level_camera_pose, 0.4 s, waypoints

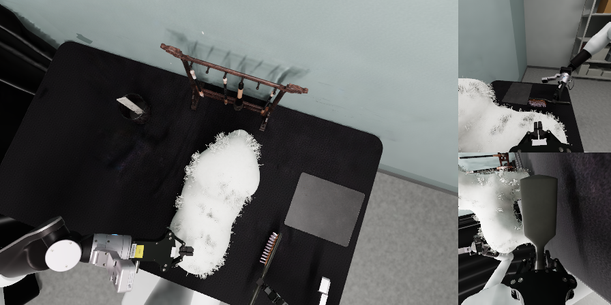R 97 862 -339, -70 33 63, 13 93 -34, 23. L -96 670 -190, 89 43 -15, -16 0 -99, 1. Camera 972, 0 100 7, 100 0 0
R524715165430533563513593466023 L476668203589543485484500401001

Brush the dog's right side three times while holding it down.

R537714174444553564531585457000 L472668208590544495495500400015
